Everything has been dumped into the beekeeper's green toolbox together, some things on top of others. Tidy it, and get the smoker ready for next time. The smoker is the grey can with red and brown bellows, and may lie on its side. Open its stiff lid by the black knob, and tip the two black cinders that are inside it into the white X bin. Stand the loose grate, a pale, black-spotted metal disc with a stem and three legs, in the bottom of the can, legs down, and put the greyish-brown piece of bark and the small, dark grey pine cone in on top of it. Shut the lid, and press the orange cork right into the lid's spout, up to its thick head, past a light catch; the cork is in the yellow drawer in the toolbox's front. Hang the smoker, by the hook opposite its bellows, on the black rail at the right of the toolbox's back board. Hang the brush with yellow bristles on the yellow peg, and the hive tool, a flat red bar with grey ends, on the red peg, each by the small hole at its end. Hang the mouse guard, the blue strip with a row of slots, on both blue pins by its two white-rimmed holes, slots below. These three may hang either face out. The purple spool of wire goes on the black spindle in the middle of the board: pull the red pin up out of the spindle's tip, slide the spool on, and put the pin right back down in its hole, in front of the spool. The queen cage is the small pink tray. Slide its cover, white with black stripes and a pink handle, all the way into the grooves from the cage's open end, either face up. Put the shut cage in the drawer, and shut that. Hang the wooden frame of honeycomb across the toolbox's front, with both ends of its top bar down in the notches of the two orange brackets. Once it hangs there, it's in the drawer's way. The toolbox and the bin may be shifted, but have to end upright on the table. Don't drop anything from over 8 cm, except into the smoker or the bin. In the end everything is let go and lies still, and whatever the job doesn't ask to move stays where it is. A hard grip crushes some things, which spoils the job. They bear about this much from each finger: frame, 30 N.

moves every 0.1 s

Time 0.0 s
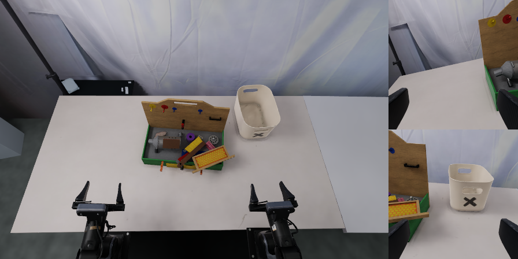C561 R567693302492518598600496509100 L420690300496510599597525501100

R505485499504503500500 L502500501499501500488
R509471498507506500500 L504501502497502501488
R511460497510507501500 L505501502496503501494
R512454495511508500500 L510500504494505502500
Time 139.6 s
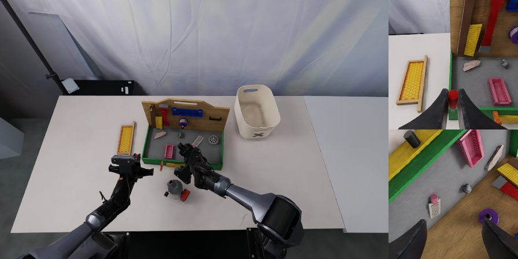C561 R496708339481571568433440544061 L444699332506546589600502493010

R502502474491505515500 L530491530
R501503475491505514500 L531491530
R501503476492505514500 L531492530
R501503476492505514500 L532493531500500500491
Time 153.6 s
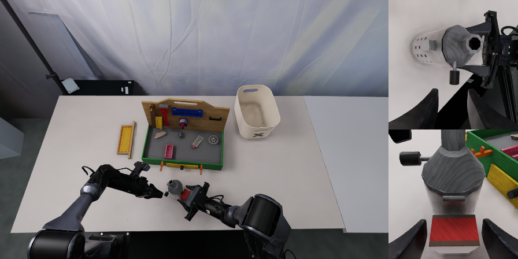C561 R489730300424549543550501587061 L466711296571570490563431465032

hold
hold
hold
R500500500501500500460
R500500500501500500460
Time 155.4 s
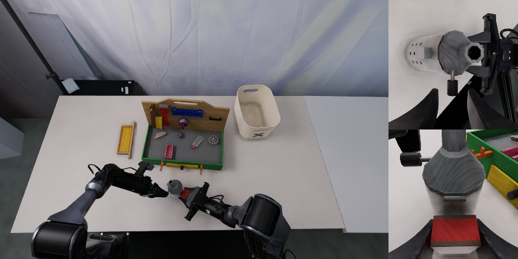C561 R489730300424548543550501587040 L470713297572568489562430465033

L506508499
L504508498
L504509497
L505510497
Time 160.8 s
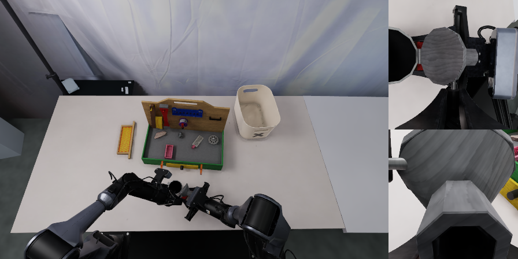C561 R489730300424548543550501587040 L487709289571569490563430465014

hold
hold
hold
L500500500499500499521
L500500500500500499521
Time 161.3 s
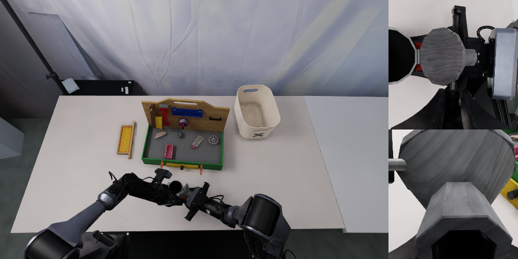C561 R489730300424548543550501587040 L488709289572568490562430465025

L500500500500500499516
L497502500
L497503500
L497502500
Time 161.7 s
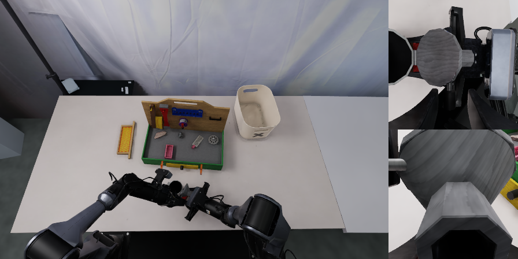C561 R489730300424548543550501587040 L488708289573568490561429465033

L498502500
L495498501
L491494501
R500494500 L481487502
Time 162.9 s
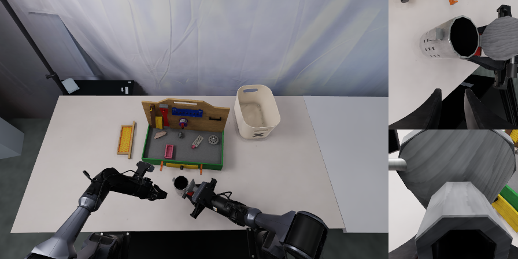C561 R496716301427552544553502585040 L472703295566575498569438463026

R532469505503506501490 L516497534505498509500
R536471506503507500490 L523497538506498509500
R527477505503505501490 L518497530504498506500
R527479506504506500490 L519498530505498506500
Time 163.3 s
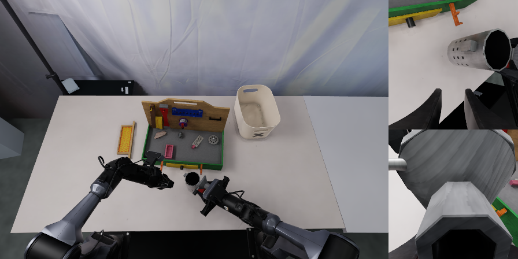C561 R507710303433555550559499581040 L477702305559580501574446461025

R530478508505508499490 L522499531506499506500
R536476511505510498490 L527499536508498507500
R527481508505508499490 L521498529507498505500
R526482509505508498490 L521499529507498505500
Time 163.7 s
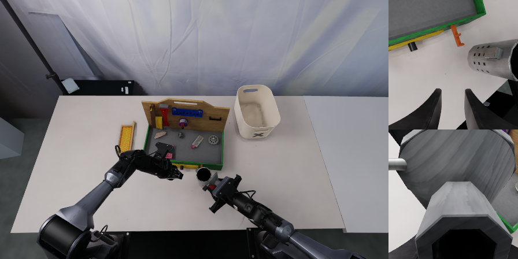C561 R518706306441557558567494574040 L484703314553584506578453458025

R528480511505510497490 L524499531508498505500
R533478514505512496490 L529499536510498506500
R523479512505509498490 L522499529508498504500
R521476513506509498490 L522499529509497504500
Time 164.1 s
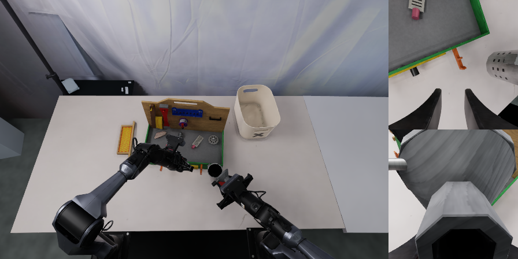C561 R528704309453561564575489565040 L492704323548587512581462455025

R522474515506509497490 L525500531510498505500
R526472518506512497490 L530500536512498505500
R518475514506509498490 L523499528509498503500
R518475515505509498490 L523499529510498503500
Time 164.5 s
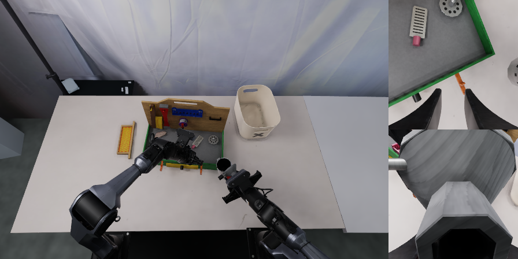C561 R537701313466563570581482556040 L499706332542588520583472452025

R519473518504510497490 L525500532511498503500
R522471521504511496490 L530500536514498504500
R516475516504508497490 L523499528511498503500
R516478518503508496490 L523499528512498502500
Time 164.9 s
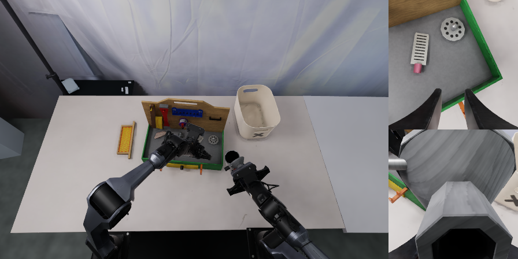C561 R543695318478564573586477546040 L506708342536588530585482450025

R517478522502509494490 L526500531513498502500
R520474526502511493490 L530501536516498503500
R514478521503508496490 L523499527512499502500
R515478524503509495490 L521501524511499501500
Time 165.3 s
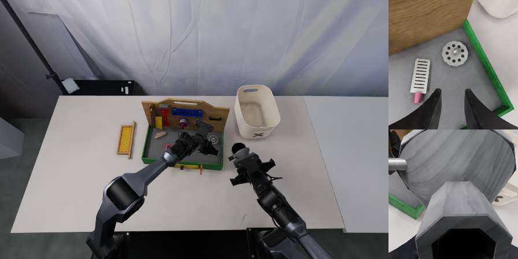C561 R549691324492567574588471536040 L513712351531586540586493449025

R517478530502511493490 L521503525510499500500
R519476534502512492490 L523504526511499500500
R520476537503512492490 L519503520508500499500
R521478539503512492490 L514500514506500498500
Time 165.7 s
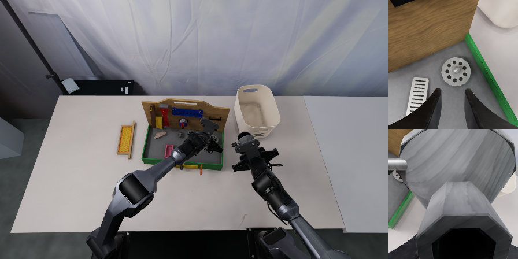C561 R555687335508568573589462525040 L518716357529584547586499449025

R521480540503512491490 L511498510504500498500
R515483529503508494490 L509494507504500498500
R516485529503507493490 L507492505503500497500
R518485533504508492490 L506491503503500497500
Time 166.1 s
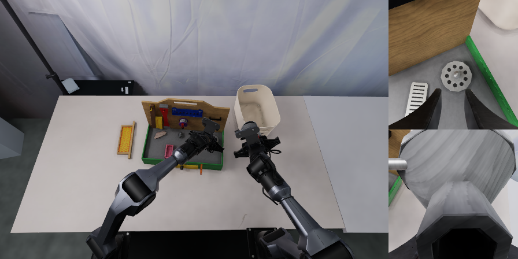C561 R560685345522567571588455516040 L519717359528583547586500449025

R522485539504510491490 L506491503503500497500
R517485530504508493490 L506492503502499497500
R519486530505508493490 L505492503502499498500
R521487533505508491490 L505493502
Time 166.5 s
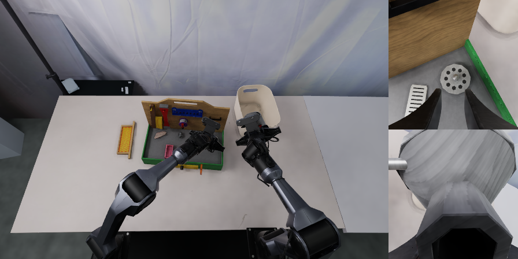C561 R565684356534564568584447508040 L519716359529582549586499449025

R525488538506510490490 L503495501
R520488529505507492490 L502498501
R522488529506507492490
R525488531506508491490
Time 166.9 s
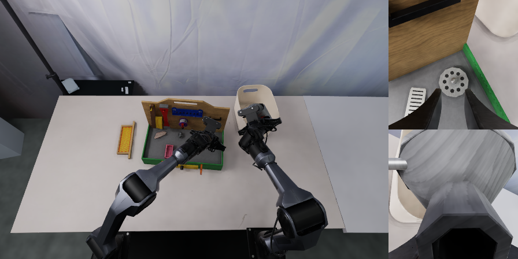C561 R570685367545559567579439500040 L520715360530582550586499449025

R528489536507509489490
R523488527506507491490
R524488526506506490490
R527488528506506488490
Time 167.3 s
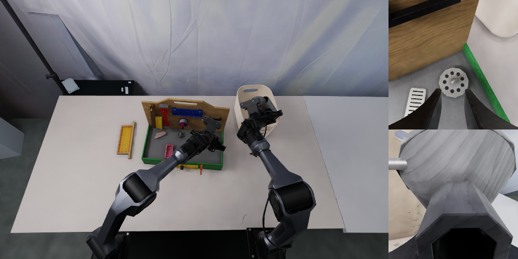C561 R577687377556552564573432493040 L520715360530582549586499449025

R529488528507506488490
R527489522503503485490
R524488516499500483490
R518486509495496481490
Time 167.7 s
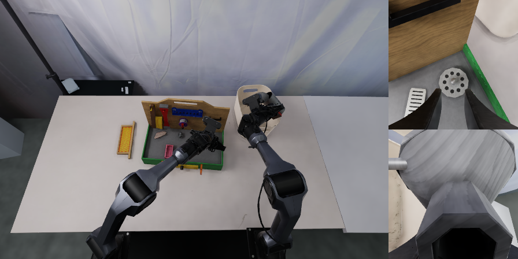C561 R584689384564544563561421493040 L520715360530582550586499449025

R514485504492493480490
R512485501490492479490
R511487500489491479490
R510490500488491479490
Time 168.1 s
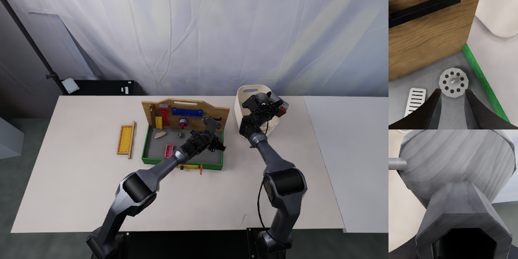C561 R586688385566539564544411509040 L520715360530582549586499449025

R509491500488492479490
R507491502488492479490
R506491502487492479490
R506489502487492479490
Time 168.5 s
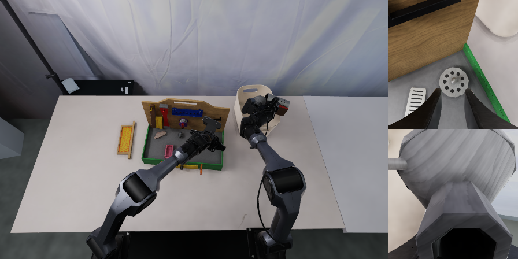C561 R587689386567535565522406527040 L520715360530582549586499449025

R506487502487492479490
R505483502488493479490
R505480502488493479490
R504478502488494478490
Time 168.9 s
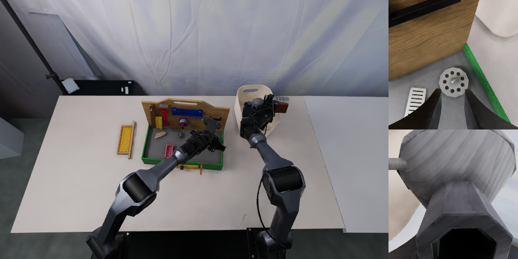C561 R588689387567532567499410544040 L520715360530582549586499449025

R503476503488494478490
R502473504488495478490
R501472505489495478490
R499472505489495478490
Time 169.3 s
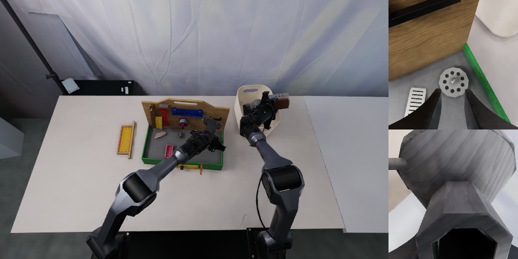C561 R588687389568529567476422557040 L520715360530582549586499449025

R498473505489495478490
R496473505488495478490
R495473505488495478490
R494474505488496478490
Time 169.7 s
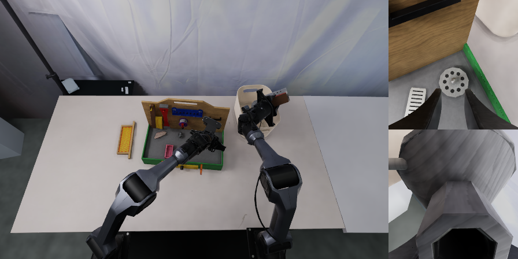C561 R586684391569525568456440567040 L520715360530582549586499449025

R494474505489496478490
R494476505489496478490
R493476505489496478490
R493477505489497478490
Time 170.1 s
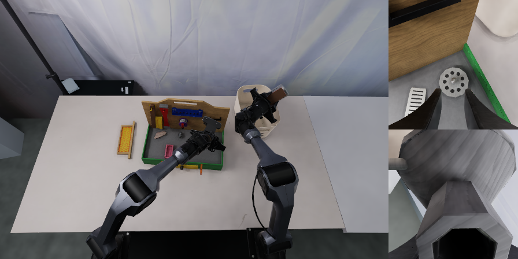C561 R584682393569521569441462571040 L520715360530582549586499449025

R493477505490498479490
R495478503493499483490
R496479502494499484490
R496479502493499484490
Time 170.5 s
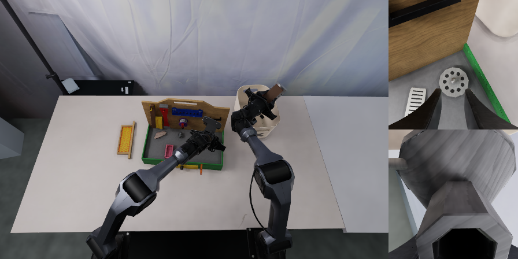C561 R582682395570518569434482572040 L520715360530582549586499449025

R496479502495499486490
R497480501496499488490
R497480500498499490490
R498480500500500492490
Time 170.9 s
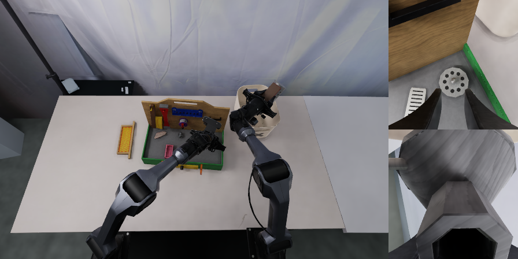C561 R581681396570516569431494572040 L520715360530582549586499449025

R499480499502500494490
R500480498503501496490
R501480498504501496490
R501480498504501497490
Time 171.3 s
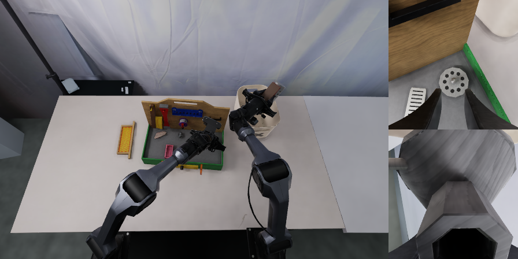C561 R580681397571515569430496572040 L520715360530582549586499449025

R501481497504501497490
R500483498503500497490
R500487498
R500490498
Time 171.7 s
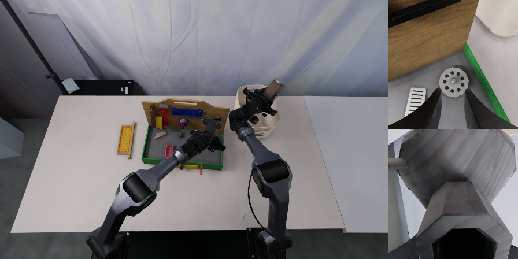C561 R581678396571512569430496572040 L520715360530582549586499449025

R500494498
R500498499
hold
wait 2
L502506504
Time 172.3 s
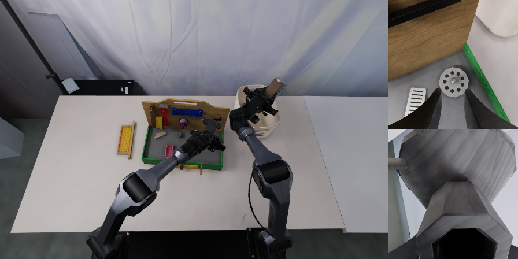C561 R581676396571511570430496572040 L520715360530582549586499449025

L503513509
L503511508
L504512508
L505510509
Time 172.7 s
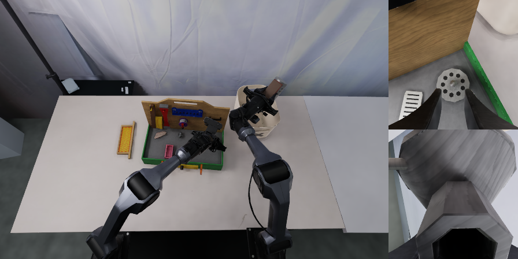C561 R581676396571511570430496572040 L522720361529583549586500449025

L505509510
L503506508
L502504507
L502504508
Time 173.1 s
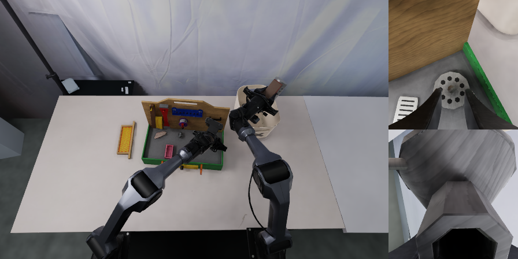C561 R581676396571511569430496572040 L523723362529583548586500449025

L503504509
L502505509
L502505508
L501503507
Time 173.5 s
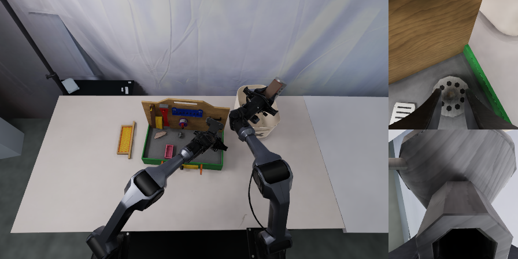C561 R581677396571511569430496572040 L524725364529583549586500449025

L500501506
L500499505
L500498505
L500498504
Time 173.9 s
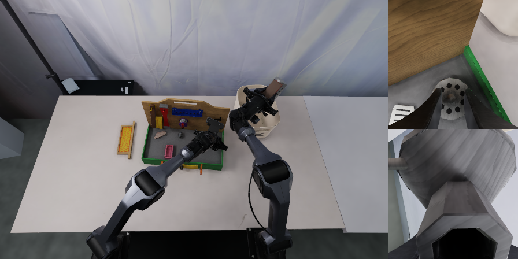C561 R581677396571511569430496572040 L524726365529582549586500449025

L499498504
L499499503
hold
hold
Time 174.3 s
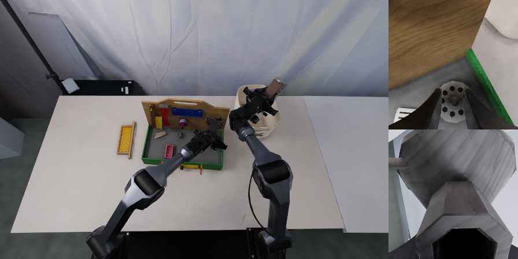C561 R581677396571511569430496572040 L524725366529582550586500449025

hold
hold
L500500499500500500475
L500501499500500500475
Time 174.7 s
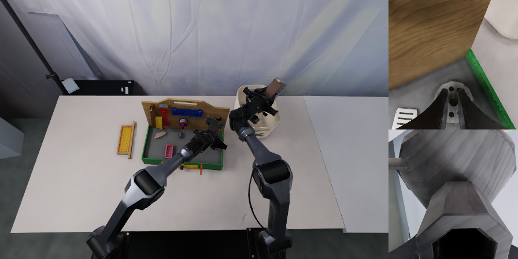C561 R581677396571511569430496572040 L524725366530582550586500449010

L500501499500500500489
L500501499500500500493
L500501499500500500493
L499501499500500500493
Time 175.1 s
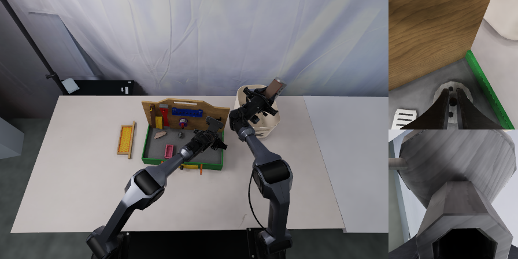C561 R581677396571511569430496572040 L524725366530581550586499449008

hold
hold
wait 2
R501500499502501503490
R502500499503501505490
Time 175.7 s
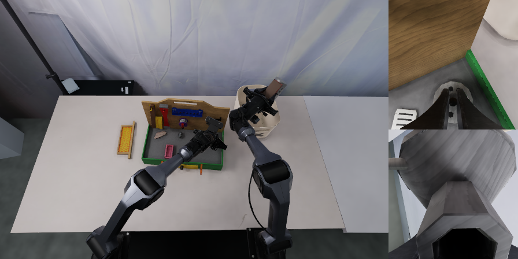C561 R581677396571511569431495572040 L524725366530581550586499449008

R505501496508501510490
R506501495511502515490
R508502493514503518490
R512502492515504519490
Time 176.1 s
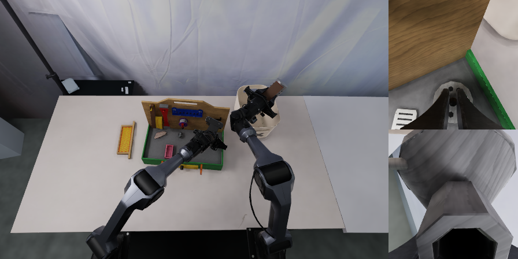C561 R581677395570514570433477571040 L524725366530581550586499449008

R514503491516504520490
R514504492516505521490
R513505492516505521490
R512505492516505521490
